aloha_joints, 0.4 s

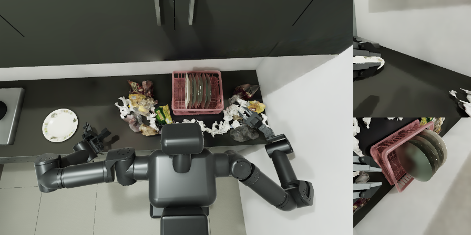R joints 67 -50 -41 -118 -24 -17 26, 334 -393 210, 80 49 -34, 59 -66 46, 22. L joints -38 103 -102 -117 33 17 60, 288 602 122, 83 48 -29, -17 -29 -94, 12. Camera -28 18 1238, 30 -1 -95, -3 -100 0
[-0.665, 1.792, -1.774, -2.043, 0.569, 0.304, 1.051, 0.11, 1.169, -0.866, -0.723, -2.068, -0.426, -0.288, 0.448, 0.20]

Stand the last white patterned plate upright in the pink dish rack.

[-0.617, 1.671, -1.909, -1.730, 0.725, 0.201, 1.133, 0.12, 1.169, -0.866, -0.723, -2.068, -0.426, -0.288, 0.448, 0.20]
